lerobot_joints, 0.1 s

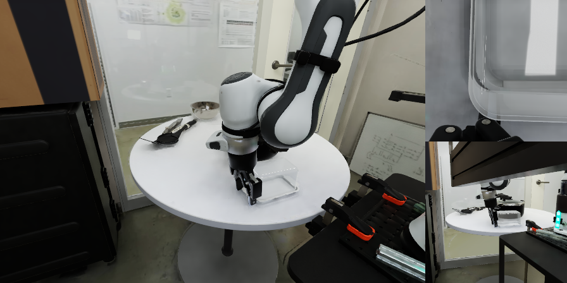R joints 20 27 7 -140 -27 159 -26, 384 202 15, -4 -17 -99, -98 20 1, 67. Camera 44 552 423, 74 -50 -44, -55 -83 2
{"j1.pos": 20.5, "j2.pos": 27.0, "j3.pos": 6.5, "j4.pos": -140.1, "j5.pos": -27.0, "j6.pos": 159.0, "j7.pos": -26.2, "grip.pos": 76}

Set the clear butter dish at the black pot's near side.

{"j1.pos": 20.5, "j2.pos": 27.0, "j3.pos": 6.5, "j4.pos": -140.1, "j5.pos": -27.1, "j6.pos": 159.0, "j7.pos": -26.2, "grip.pos": 30}
